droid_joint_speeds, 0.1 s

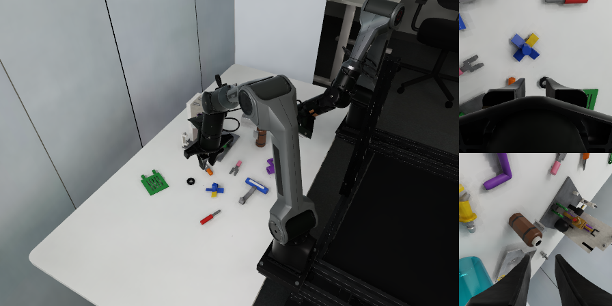R joints 77 92 -27 -80 47 18, 216 -108 136, 75 4 -66, 53 56 64, 27. L joints -27 111 -67 10 48 -13, 332 153 108, 12 9 -99, 37 92 13, 27. Camera -106 758 851, 37 -63 -69, -86 -51 0

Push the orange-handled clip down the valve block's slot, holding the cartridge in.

[-0.02, 0.01, -0.01, -0.01, -0.01, 0.00, 0.72, -0.22, 0.53, -0.50, 0.06, 0.11, 0.00, 0.73]
